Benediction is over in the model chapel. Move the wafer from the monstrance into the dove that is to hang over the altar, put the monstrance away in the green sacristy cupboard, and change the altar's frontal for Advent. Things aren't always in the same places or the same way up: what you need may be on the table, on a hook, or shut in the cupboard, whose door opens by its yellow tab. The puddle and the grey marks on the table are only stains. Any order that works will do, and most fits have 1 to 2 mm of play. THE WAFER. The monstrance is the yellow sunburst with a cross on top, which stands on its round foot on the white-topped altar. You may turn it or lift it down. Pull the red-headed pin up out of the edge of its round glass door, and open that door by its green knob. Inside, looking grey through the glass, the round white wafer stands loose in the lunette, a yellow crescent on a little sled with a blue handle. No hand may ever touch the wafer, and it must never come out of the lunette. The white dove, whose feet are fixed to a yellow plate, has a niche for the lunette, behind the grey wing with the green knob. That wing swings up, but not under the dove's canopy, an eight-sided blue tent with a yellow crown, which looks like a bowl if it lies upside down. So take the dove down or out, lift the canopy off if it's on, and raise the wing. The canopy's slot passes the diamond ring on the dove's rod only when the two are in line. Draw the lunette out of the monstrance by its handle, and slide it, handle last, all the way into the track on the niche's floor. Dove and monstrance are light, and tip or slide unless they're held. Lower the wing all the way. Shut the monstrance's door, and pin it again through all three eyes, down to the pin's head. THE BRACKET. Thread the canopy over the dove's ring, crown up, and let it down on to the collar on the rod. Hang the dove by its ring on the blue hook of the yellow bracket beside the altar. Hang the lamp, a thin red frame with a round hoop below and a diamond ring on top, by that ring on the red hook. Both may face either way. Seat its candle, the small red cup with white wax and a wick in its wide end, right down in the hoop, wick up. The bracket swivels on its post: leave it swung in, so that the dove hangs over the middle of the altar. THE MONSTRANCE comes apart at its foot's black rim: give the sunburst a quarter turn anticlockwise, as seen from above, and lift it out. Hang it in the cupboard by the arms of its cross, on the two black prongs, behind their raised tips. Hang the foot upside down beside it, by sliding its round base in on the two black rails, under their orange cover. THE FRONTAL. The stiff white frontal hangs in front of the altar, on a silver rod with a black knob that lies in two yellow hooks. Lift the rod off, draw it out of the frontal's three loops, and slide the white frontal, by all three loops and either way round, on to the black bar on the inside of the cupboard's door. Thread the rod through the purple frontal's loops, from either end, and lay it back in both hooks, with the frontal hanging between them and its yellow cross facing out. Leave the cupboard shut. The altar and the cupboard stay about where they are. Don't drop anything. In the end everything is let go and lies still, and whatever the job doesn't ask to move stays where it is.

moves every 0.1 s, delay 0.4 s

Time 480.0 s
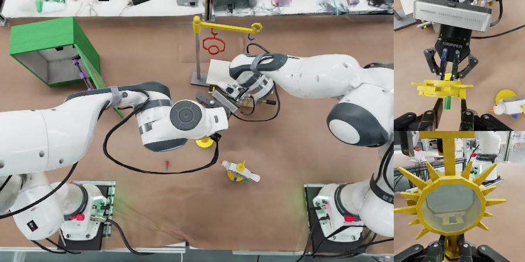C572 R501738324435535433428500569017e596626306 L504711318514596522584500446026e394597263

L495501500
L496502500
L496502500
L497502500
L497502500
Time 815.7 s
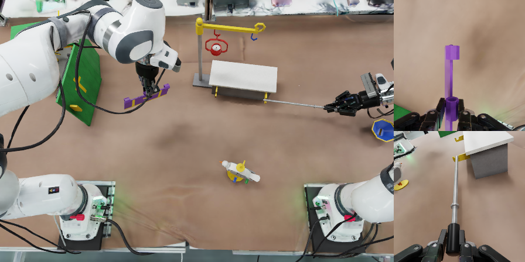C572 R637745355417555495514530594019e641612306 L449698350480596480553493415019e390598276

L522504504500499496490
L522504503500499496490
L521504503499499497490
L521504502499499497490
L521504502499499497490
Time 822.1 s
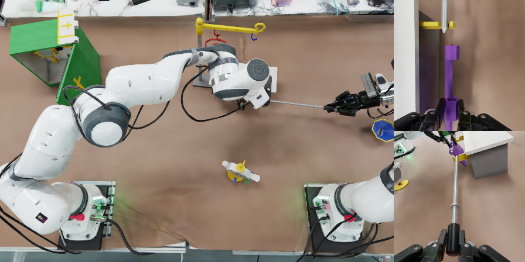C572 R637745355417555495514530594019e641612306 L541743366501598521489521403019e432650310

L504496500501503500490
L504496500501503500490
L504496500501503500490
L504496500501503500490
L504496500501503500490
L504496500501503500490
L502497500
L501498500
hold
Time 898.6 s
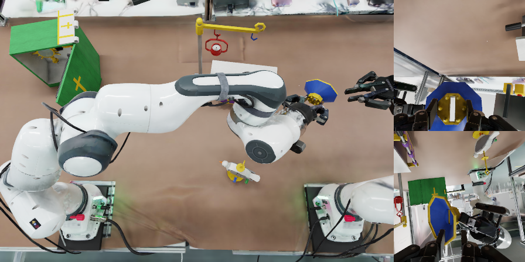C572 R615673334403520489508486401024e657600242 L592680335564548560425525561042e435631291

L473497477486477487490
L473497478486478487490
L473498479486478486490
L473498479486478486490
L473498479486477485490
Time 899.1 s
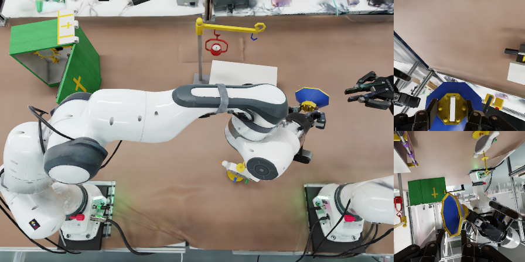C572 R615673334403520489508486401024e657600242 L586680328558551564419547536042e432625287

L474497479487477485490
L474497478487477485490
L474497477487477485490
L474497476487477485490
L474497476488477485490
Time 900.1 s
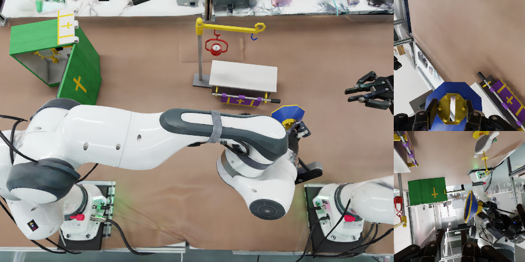C572 R615673334403520489508486401024e657600242 L569680312541558570438574474042e426616277

L474497472490477484490
L475497474491478485490
L477497476492480487490
L481496480493483488490
L486496486496488492490
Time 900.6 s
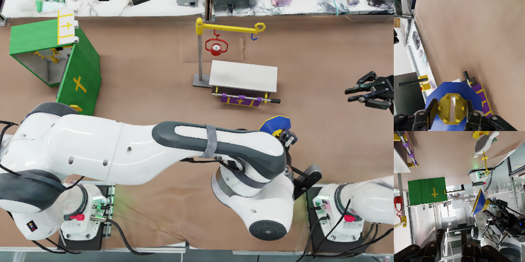C572 R615673334403520489508486401024e657600242 L560681303533562571463578449042e423612273

L488496489497489493490
L489496490497490494490
L490497489497490494490
L491496488497491494490
L491496488497491494490
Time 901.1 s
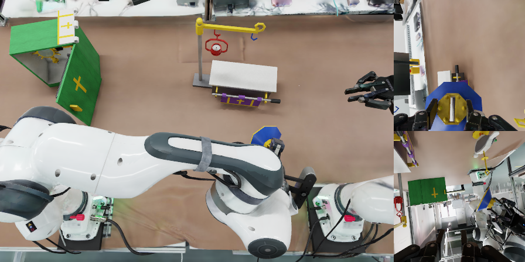C572 R615673334403520489508486401024e657600242 L554682296528565571484576437042e421610270

L490495488498491494490
L491495490498492494490
L493495492499494496490
L495495494500496497490
L496495495500497498490
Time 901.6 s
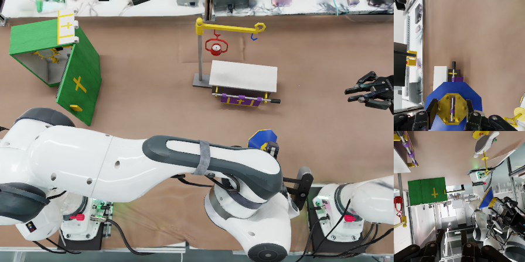C572 R615673334403520489508486401024e657600242 L552682294525566570494574433042e421609269

L496495496500497498490
L497495496500497498490
L497495496500497498490
L497495496500497498490
L497495496500497498490
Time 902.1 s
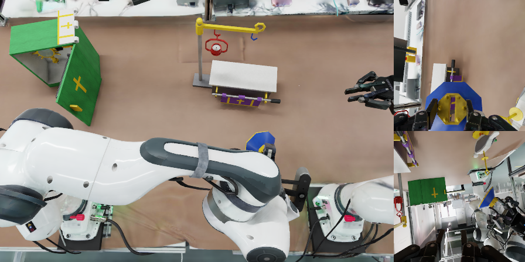C572 R615673334403520489508486401024e657600242 L550682292525567570499573431042e420609268

L497495496500497498490
L497495496
L497495496
L498495497
L498496497
L499498499
L500499500
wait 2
L494502492497494496490
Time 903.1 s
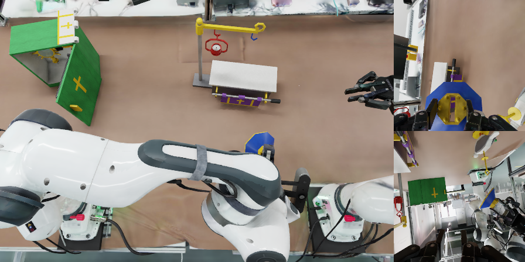C572 R615673334403520489508486401024e657600242 L549681291524566571502573431042e419608268

L487503485494488491490
L482503479492483488490
L479502476491481486490
L478501477491481486490
L479501478491480485490
L480502480490480485490
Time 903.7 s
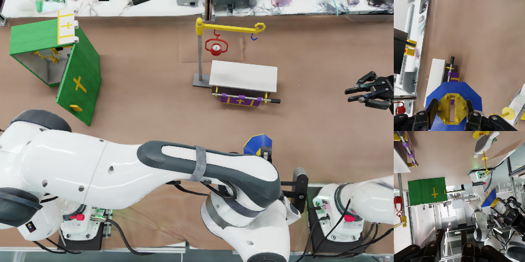C572 R615673334403520489508486401024e657600242 L547682289522568570511569429042e419608267

L481503481490480485490
L482504482490481485490
L483504482490481484490
L487504485491484485490
L491503488492487487490
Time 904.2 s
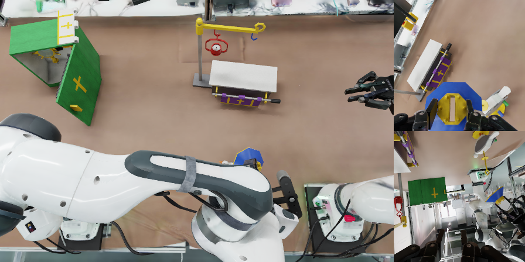C572 R615673334403520489508486401024e657600242 L540683279518574565542555427042e415605264

L494502490493489488490
L495502491493490489490
L495503490492488488490
L494503489491487486490
L493503487490485485490
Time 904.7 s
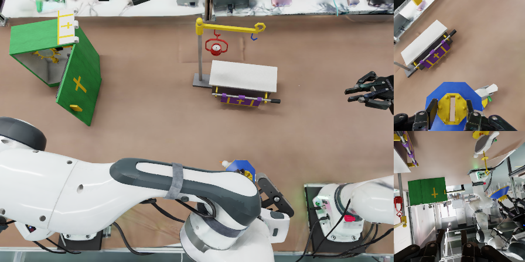C572 R615673334403520489508486401024e657600242 L533685272515578561566538435042e410602261

L492502487490484483490
L491503488490484484490
L492505489491484484490
L495511495493488488490
L499515500496493491490
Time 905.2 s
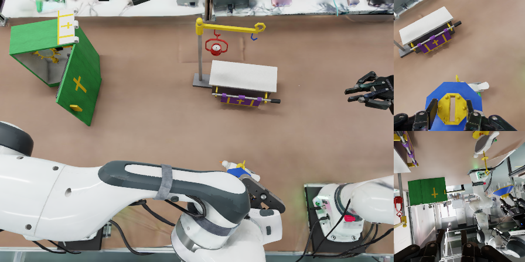C572 R615673334403520489508486401024e657600242 L529687267516582555582520446042e406601258

L503515502497497494490
L506514503498499496490
L508511504499501497490
L510509503499501497490
L511509503500502497490
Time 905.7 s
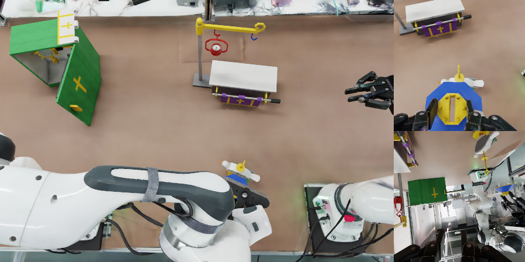C572 R615673334403520489508486401024e657600242 L525691264518584551592504460042e401599255

L513510503500502497490
L514510504500503497490
L515510503500503498490
L515508503500503498490
L515506502500503498490
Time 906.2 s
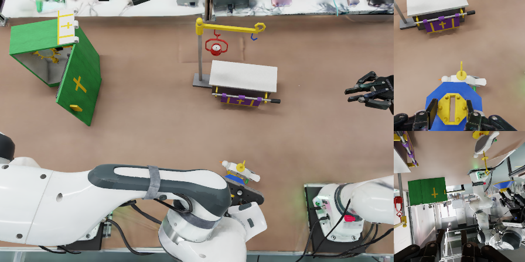C572 R615673334403520489508486401024e657600242 L524695265518585550593503463042e401599256

L515504502499502497490
L515502501499502497490
L514501501500502497490
L514501501500503498490
L514501501500503498490
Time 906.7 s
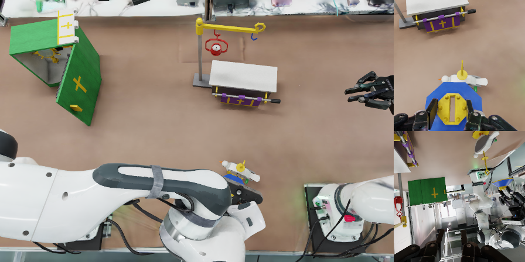C572 R615673334403520489508486401024e657600242 L524698265518584550593503462042e402599256

L514501501500503498490
L514501501500503498490
L514501501500503498490
L514501501500503498490
L512501501499502498490
L510501501
L508500501
L506498500
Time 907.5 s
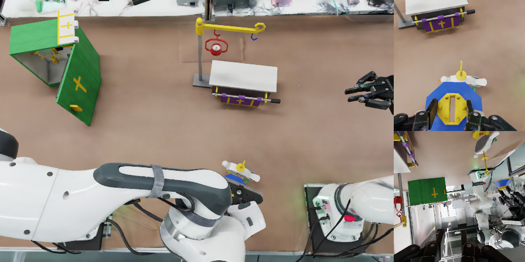C572 R615673334403520489508486401024e657600242 L525698266519584551592502462042e402599257

L506497499
L505497499
L505497499
L505497499
L505497499
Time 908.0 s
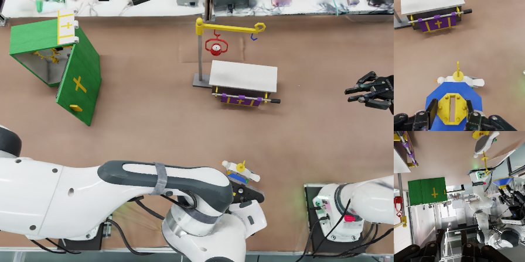C572 R615673334403520489508486401024e657600242 L526699266520584550592501461042e403600258

L505497499
L505498499
L503499499
hold
hold
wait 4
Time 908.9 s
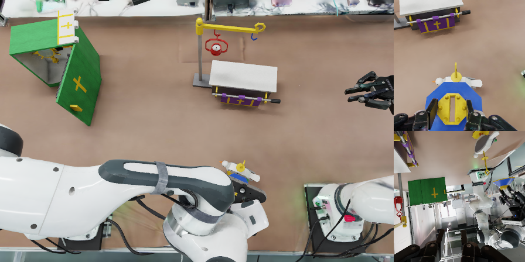C572 R615673334403520489508486401024e657600242 L527698266521584549592500461042e404600258

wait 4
L505501511
L510502522
L514503533
L517505540
L519506542
L520506541
L519507537
L517507532
L512505522
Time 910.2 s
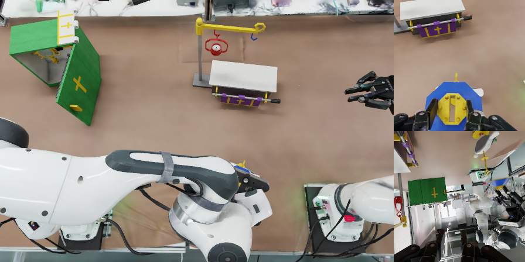C572 R615673334403520489508486401024e657600242 L531699274521584551593500462042e406601261

L509506514500503501490
L506506508500503501490
L504508505
L502510503
L502511503
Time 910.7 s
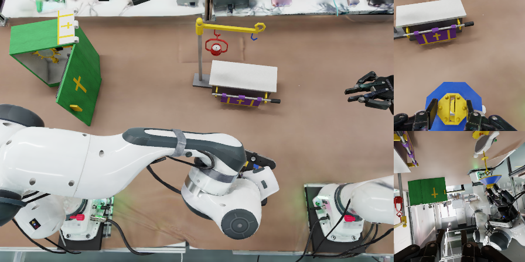C572 R615673334403520489508486401024e657600242 L536702287520584550593500463042e411604267

L501511502
L501510502
L500510502
L500509501
L499509501
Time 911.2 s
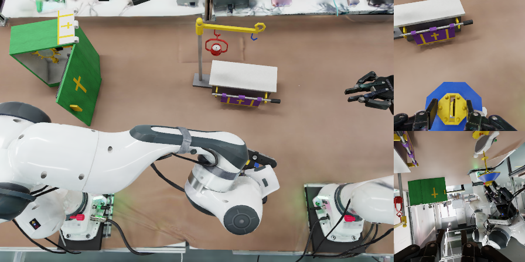C572 R615673334403520489508486401024e657600242 L537705288520584550592501461042e413605269

L499507500
L499505500
L498502500
hold
hold
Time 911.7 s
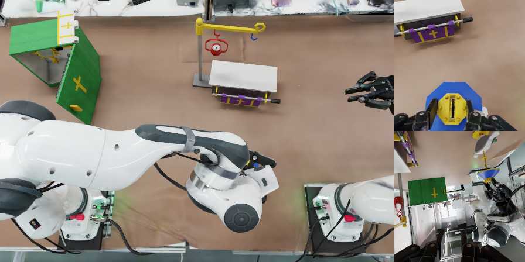C572 R615673334403520489508486401024e657600242 L538708288520585550592501461042e415606271

L498500501
L498500501
L498500501
L497500501
L496499500
L496499500
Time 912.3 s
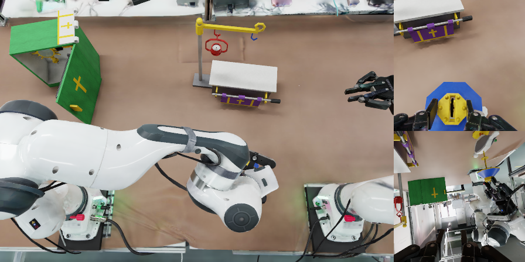C572 R615673334403520489508486401024e657600242 L538709288520585549592501461042e415606271

L496499500
L496499500
L496499501
L496499501
L496498501
L497497501
L497497501
L498497501
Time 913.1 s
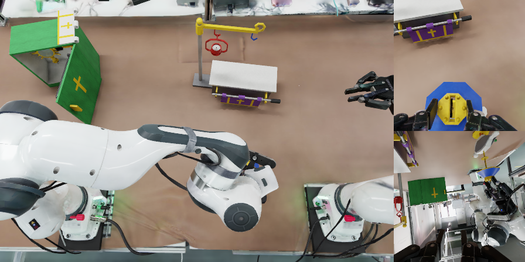C572 R615673334403520489508486401024e657600242 L538710288520585549592501461042e415606271

L498497500
L498498500
L499499501
L499501502
L499500502
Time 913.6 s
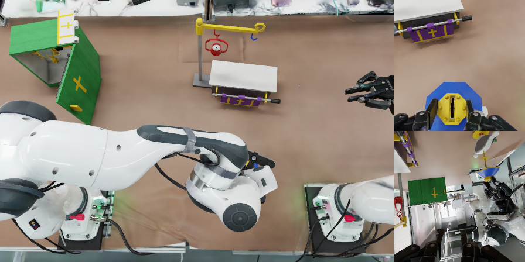C572 R615673334403520489508486401024e657600242 L538710288520585549592501461042e415606271

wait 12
L500503500
L500505500
L501507500
L501508500
L502509500
L503510500
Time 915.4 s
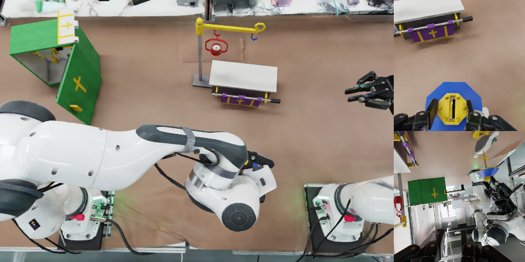C572 R615673334403521489508486401024e657600242 L537710289521584550592501461042e415606271

L503509500
L503509500
L503509500
L503509499
L503509499
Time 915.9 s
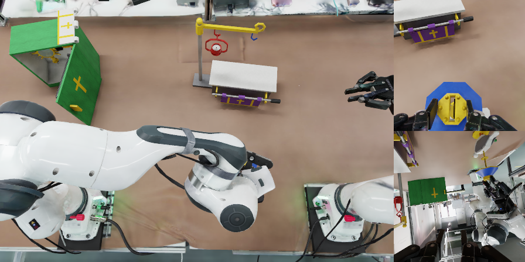C572 R615673334403521489508486401024e657600242 L537711289521584551592501461042e415606271

L503509499
L502509499
L502509499
L502509499
L502509499
L502509499
L502509499
L502509499
L502509499
L502509499
L502509498
L502509498
L502509498
L502506498
L502503499
L502500498
L503497498
L503494498
L503491498
L503491498
L503491498
L503492498
L504494498
L504495499
L503498499
L503499499
L504500499
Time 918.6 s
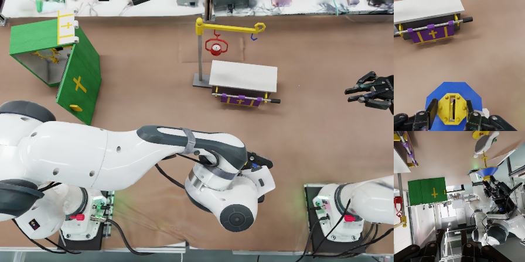C572 R615673334403521489508486401024e657600242 L537711289521584551592500461042e415606271

L504499499
L504497499
L504496499
L504494500
L504494500
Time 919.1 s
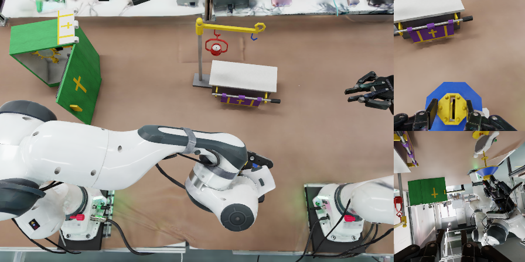C572 R615673334403521489508486401024e657600242 L537711289521584550592500461042e415606271

L504494500
L504494500
L504494500
L503495499
L501497499
hold
L498501498
L498501498
